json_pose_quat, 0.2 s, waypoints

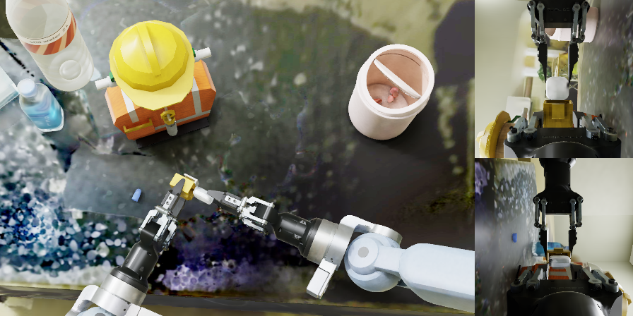R 445 3 132, 58 81 -8, 5 7 100, 34. L 473 54 126, 77 -63 1, -5 -7 -100, 43. Camera 160 19 1231, 30 -6 -95, -19 -98 0
{"right": {"position": [0.445, 0.003, 0.132], "rotation": [0.207, 0.223, 0.701, 0.645], "gripper": 0.034}, "left": {"position": [0.473, 0.054, 0.126], "rotation": [0.274, -0.330, 0.622, -0.655], "gripper": 0.043}}

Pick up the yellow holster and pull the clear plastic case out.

{"right": {"position": [0.439, -0.001, 0.132], "gripper": 0.000}, "left": {"rotation": [0.274, -0.331, 0.623, -0.654], "gripper": 0.000}}
